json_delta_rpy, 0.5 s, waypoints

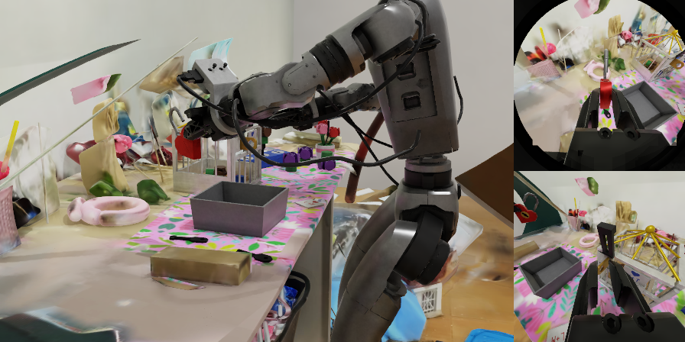R 253 -3 150, 81 55 -20, 56 -83 -2, 15. L 284 314 186, 77 -49 -42, -54 -84 0, 16. Camera -66 1226 368, 26 -94 -24, -96 -26 0

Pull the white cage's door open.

{"right": {"position": {"x": -6.3, "y": 0.3, "z": -28.0}, "rotation": {"roll": -5.1, "pitch": 5.3, "yaw": -5.1}, "grip": 0.32}, "left": {"position": {"x": -0.1, "y": -1.0, "z": 1.1}, "rotation": {"roll": -0.1, "pitch": -0.1, "yaw": 0.1}, "grip": 0.00}}
